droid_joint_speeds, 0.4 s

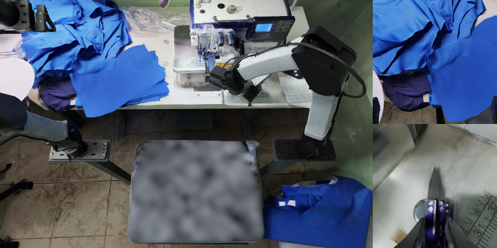R joints 54 113 61 -53 43 110, 255 -248 14, 44 -55 -71, -78 -63 0, 19. L joints 14 77 97 -84 7 11, 271 445 298, 46 -1 -89, 2 -100 2, 98. Camera -218 8 748, 39 1 -92, 0 -100 -1

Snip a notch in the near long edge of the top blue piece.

[0.26, -0.58, -0.19, -0.09, -0.05, -0.05, 1.00, -0.24, -0.13, -0.31, 0.06, -0.07, 0.06, 0.11]
